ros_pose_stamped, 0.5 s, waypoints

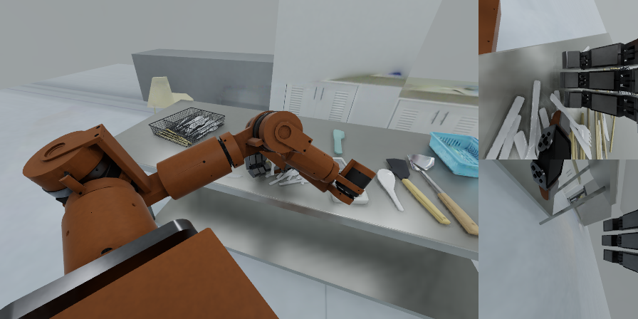R 501 -437 -225, 58 13 -80, -15 99 5, 114, tips -129 -30 147, -227 -163 111, -203 -195 108, -176 -221 95. L 545 487 14, -7 4 -100, -75 65 8, 15, tips -133 67 121, -117 89 116, -87 109 116, -64 133 105. Base. Head 53 35. Camera 57 44 513, 50 65 -57, 80 -60 0
right_pose: {position: {x: 0.5013, y: -0.4371, z: -0.2253}, orientation: {x: -0.061, y: 0.947, z: 0.048, w: 0.311}}
right_gripper: {position: 0.1140}
right_thumb: {thumb_x: -0.1292, thumb_y: -0.0297, thumb_z: 0.1473}
right_index: {index_x: -0.2270, index_y: -0.1627, index_z: 0.1109}
right_middle: {middle_x: -0.2034, middle_y: -0.1947, middle_z: 0.1083}
right_ring: {ring_x: -0.1762, ring_y: -0.2210, ring_z: 0.0953}
left_pose: {position: {x: 0.5445, y: 0.4867, z: 0.0142}, orientation: {x: 0.415, y: -0.909, z: -0.034, w: 0.024}}
left_gripper: {position: 0.0149}
left_thumb: {thumb_x: -0.1333, thumb_y: 0.0675, thumb_z: 0.1213}
left_index: {index_x: -0.1167, index_y: 0.0886, index_z: 0.1158}
left_middle: {middle_x: -0.0873, middle_y: 0.1089, middle_z: 0.1158}
left_ring: {ring_x: -0.0642, ring_y: 0.1329, ring_z: 0.1047}
base: {forward: 0.0000, left: 0.0000, turn_left: 0.000}
head: {pan: 0.924, tilt: 0.605}

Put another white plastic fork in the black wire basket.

right_pose: {position: {x: 0.5014, y: -0.4371, z: -0.2253}, orientation: {x: -0.062, y: 0.947, z: 0.048, w: 0.311}}
right_thumb: {thumb_x: -0.1290, thumb_y: -0.0299, thumb_z: 0.1473}
right_index: {index_x: -0.2266, index_y: -0.1625, index_z: 0.1112}
right_middle: {middle_x: -0.2030, middle_y: -0.1944, middle_z: 0.1088}
left_pose: {position: {x: 0.5444, y: 0.4866, z: 0.0226}, orientation: {x: 0.415, y: -0.909, z: -0.033, w: 0.025}}
left_gripper: {position: 0.0141}
left_thumb: {thumb_x: -0.1334, thumb_y: 0.0674, thumb_z: 0.1213}
left_index: {index_x: -0.1174, index_y: 0.0894, index_z: 0.1162}
head: {pan: 0.922, tilt: 0.606}
